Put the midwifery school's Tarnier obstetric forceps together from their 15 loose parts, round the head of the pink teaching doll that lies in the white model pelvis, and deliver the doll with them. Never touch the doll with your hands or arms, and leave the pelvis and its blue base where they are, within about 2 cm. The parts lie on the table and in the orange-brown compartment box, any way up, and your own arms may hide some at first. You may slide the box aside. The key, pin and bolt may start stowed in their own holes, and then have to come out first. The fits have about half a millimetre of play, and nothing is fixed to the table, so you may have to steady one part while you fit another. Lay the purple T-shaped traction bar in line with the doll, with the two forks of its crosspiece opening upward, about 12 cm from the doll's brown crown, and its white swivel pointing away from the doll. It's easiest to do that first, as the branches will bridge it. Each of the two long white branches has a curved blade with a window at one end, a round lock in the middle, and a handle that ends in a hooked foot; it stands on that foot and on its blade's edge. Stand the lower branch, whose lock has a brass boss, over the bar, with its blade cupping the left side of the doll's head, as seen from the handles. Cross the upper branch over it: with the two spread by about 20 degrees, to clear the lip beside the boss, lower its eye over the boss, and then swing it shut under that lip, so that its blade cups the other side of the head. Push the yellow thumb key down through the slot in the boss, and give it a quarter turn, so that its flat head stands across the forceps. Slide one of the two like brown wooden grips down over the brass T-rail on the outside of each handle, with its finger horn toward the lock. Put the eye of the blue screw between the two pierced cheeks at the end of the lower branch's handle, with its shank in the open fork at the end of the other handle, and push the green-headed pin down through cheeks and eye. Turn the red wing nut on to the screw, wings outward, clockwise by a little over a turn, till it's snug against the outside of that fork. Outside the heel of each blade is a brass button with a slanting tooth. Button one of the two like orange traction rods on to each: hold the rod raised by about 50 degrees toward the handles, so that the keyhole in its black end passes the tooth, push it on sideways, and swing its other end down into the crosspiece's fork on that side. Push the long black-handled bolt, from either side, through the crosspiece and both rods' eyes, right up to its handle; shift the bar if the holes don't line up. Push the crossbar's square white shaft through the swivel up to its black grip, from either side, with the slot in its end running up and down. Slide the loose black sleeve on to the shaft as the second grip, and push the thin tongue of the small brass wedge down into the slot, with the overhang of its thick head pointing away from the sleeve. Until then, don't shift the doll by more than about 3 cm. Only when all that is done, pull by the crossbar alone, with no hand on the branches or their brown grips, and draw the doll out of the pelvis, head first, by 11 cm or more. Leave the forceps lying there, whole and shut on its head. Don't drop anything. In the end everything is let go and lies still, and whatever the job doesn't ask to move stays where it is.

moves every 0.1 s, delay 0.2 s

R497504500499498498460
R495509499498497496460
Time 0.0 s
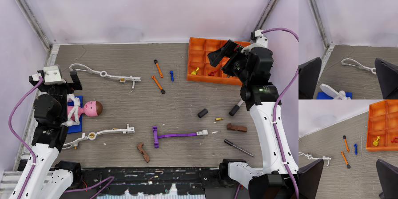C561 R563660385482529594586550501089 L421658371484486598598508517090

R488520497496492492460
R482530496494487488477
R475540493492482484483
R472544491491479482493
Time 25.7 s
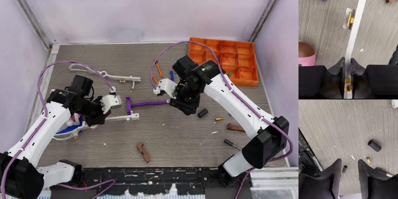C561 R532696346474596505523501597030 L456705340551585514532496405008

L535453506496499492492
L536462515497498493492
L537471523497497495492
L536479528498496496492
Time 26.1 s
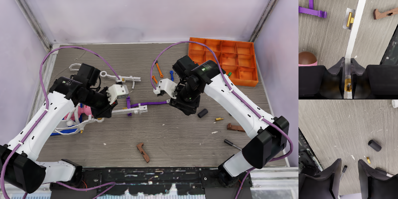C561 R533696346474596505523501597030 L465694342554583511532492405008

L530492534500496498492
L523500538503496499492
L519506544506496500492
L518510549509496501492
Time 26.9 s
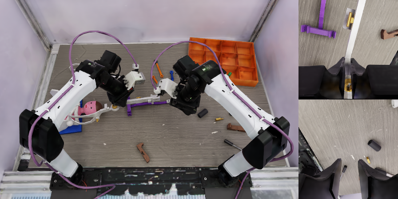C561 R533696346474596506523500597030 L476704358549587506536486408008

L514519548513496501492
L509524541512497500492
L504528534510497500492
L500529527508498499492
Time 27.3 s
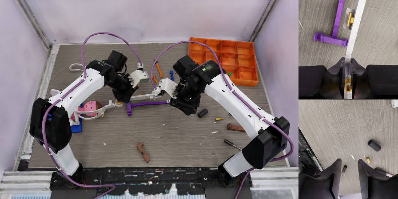C561 R533696346474596506523500597030 L478714368546588512538492408008

L501519524508498499492
L501513525509499498492
L500509525509499498492
L499509523509499498492
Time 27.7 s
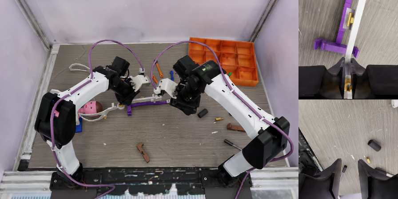C561 R533696346474596506523500597030 L478724369545588512538492408008

L499509521507499499492
L500508519507499499492
L501505519507499499492
L501504518507498499492
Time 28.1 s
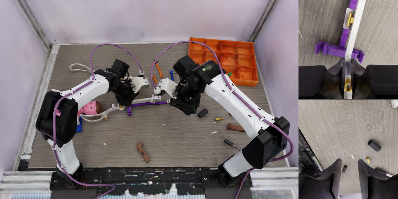C561 R533696346474596506523500597030 L478729370546588513538494408008

L500504517506498499492
L500505517506498499492
L499505515505498499492
L498504514504498500492
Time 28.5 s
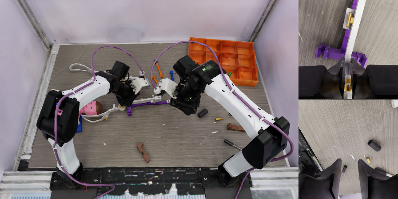C561 R533696346474596506523500597030 L478731371547587515538495408009

L497502512503498500492
L497501511503498501492
L497501511503498501492
L496501511503498501492
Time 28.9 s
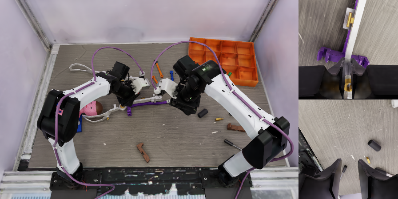C561 R533696346474596506523500597030 L479731372547587516538496408008

L496501511503498501492
L496500510503498501492
L496500509
L498498506
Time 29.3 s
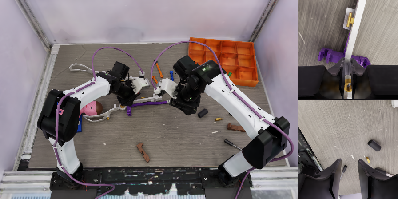C561 R533696346474596506523500597030 L479732373547587517539497408009

L502495505
L504494504
L505494503
L505494503
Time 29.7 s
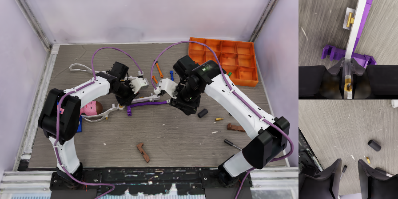C561 R533696346474596506523500597030 L477733374545588518540498409009

L504494502
L504495502
L504495501
L503495501
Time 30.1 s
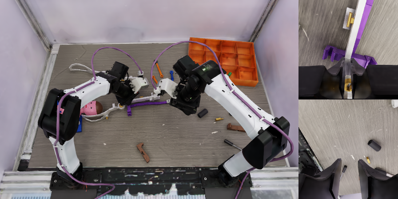C561 R533696346474596506523500597030 L477733374545587518540498409009

L503495501
L503495501
L503495501
L502495501
L501496500
L501497500
L501497499
L501498499
L501496500
L502495501499501501492
L502499501
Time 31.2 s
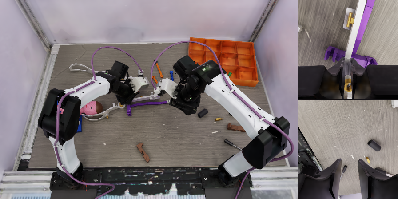C561 R533696346474596506523500597030 L477732375546587519540499408008

L501504499
L499512495497501502492
L498516494496502502492
L498519495496503502492
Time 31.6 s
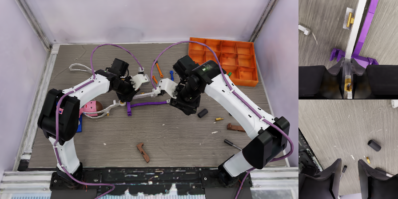C561 R533696346474596506523500597030 L478729377547586521540501408008

L498519495496503502492
L498518495496503502492
L498518496497503502492
L498518496497503502492
L498518496497503502492
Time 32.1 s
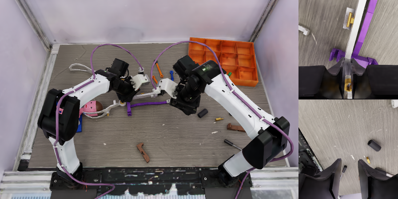C561 R533696346474596506523500597030 L478729377547586521539500408008

L499518496497503502492
L499517496497502502492
L499513496497501501492
L499507497
L499503497
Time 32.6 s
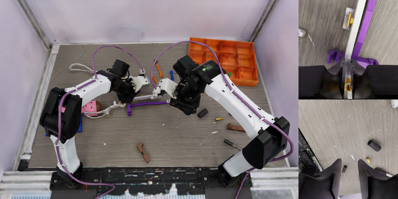C561 R533696346474596506523500597030 L478733376546587518537499407008

L499502497
L500502497
L500501497
L499501497
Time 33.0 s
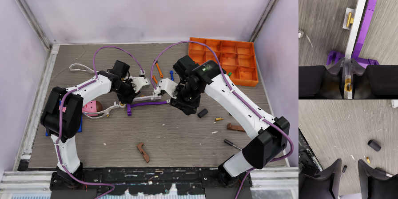C561 R533696346474596506523500597030 L478734376546587518536499407008

L499501498
L499500498
hold
hold
L499500498
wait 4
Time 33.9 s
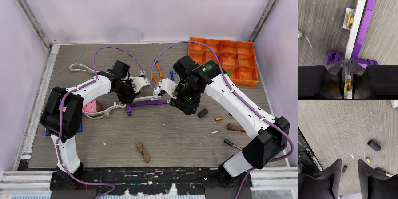C561 R533696346474596506523500597030 L478734376547587517537499407008

hold
hold
L499500499500500501514
L499500499500500501512
L499500499500500501511
